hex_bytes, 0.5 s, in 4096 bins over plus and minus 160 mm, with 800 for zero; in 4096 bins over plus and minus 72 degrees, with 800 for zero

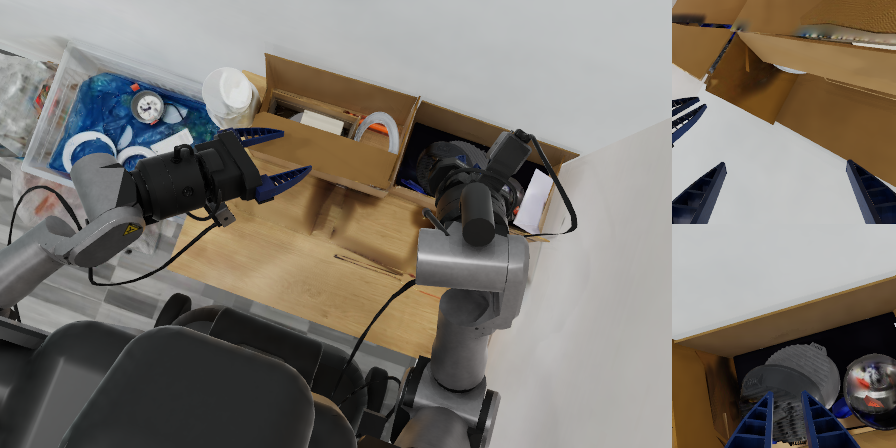R 209 971 155, 18 83 53, 83 15 -53, 20. L -61 981 181, 85 41 33, -51 49 71, 83. Camera 1199, 1 100 7, 100 -1 0

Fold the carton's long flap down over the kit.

done
